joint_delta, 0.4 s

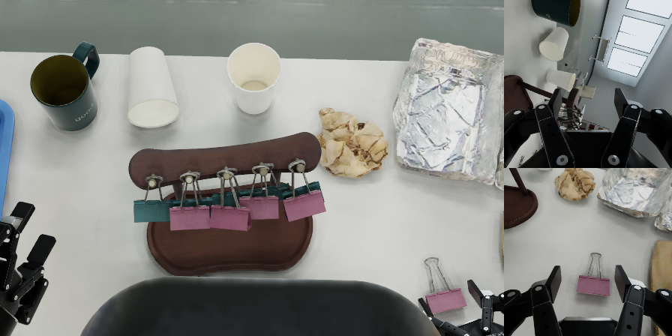R joints -11 -30 45 80 34 10 11, 275 -266 69, 75 24 -61, 35 -94 5, 67. L joints 27 21 -74 -96 -127 13 18, 320 249 213, 92 -31 -22, 28 16 95, 67. Camera 48 -13 1149, 35 1 -94, 2 -100 0

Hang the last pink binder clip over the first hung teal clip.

R508523506449528510480501 L500500500500500500500501
